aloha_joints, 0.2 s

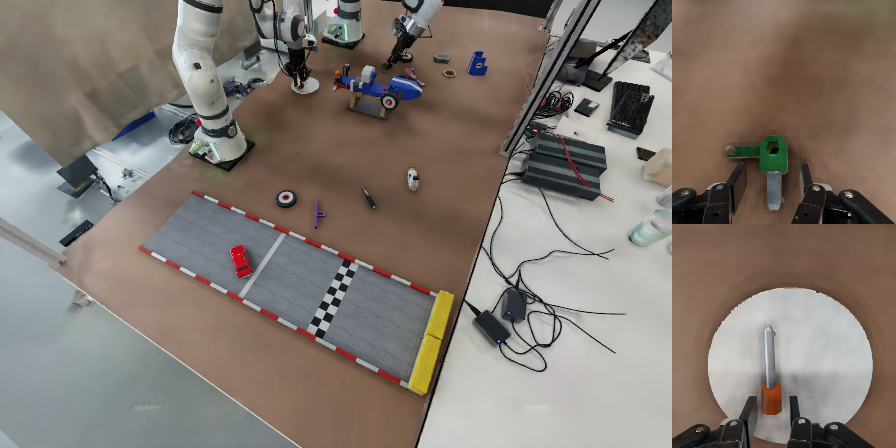R joints 56 26 30 -130 -25 146 15, 11 -21 31, 0 -8 -100, 100 1 0, 31. L joints 20 22 -36 -143 -10 138 151, 319 361 28, -45 -21 -87, -38 92 -2, 48. Camera 846 -1128 869, -28 48 -83, 87 49 -2
[0.351, 0.377, -0.620, -2.504, -0.167, 2.403, 2.637, 0.55, 0.984, 0.460, 0.517, -2.272, -0.429, 2.550, 0.263, 0.35]

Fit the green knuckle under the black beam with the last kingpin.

[0.367, 0.392, -0.640, -2.511, -0.141, 2.417, 2.594, 0.54, 0.993, 0.489, 0.507, -2.257, -0.438, 2.559, 0.269, 0.35]
